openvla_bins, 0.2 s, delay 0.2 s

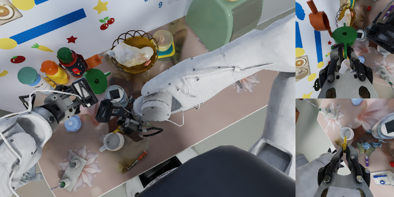R -94 109 668, -51 44 74, 14 -81 57, 8. L -207 -23 551, 27 -49 83, 42 84 36, 9. Camera 914, 0 -26 -97

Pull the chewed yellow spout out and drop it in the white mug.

119 136 135 129 128 121 0 128 128 128 128 128 128 0
